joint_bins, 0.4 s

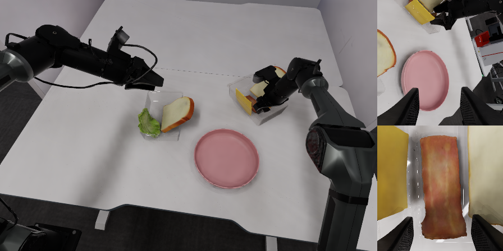R joints 4 140 -119 9 63 -40, 530 -247 49, 19 16 -97, 63 -77 -1, 56. L joints -4 99 -80 -60 66 29, 377 92 273, 20 -81 -55, -32 -59 74, 39. Camera 6 -50 674, 54 8 -84, 15 -99 0

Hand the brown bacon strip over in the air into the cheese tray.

128 123 126 128 132 128 140 128 128 128 128 128 128 103
